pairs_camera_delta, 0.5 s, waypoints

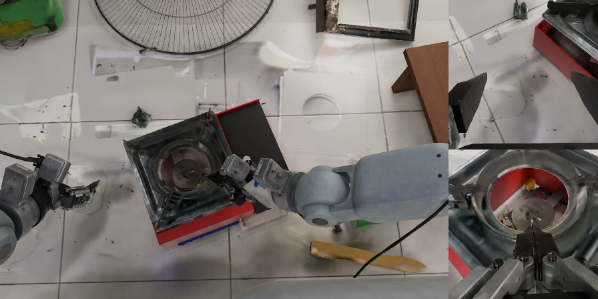R -30 61 1039, -67 -7 73, 42 -86 30, 2. L -297 52 986, 23 -27 94, 92 39 -11, 81. Camera 1183, 0 -30 -96

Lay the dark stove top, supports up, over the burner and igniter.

R: position x=+1 y=+3 z=+5 rotation rx=+0.3 ry=+0.3 rz=-0.1 grip=-2 | L: position x=+0 y=-1 z=+0 rotation rx=+0.1 ry=+0.0 rz=+0.0 grip=-1
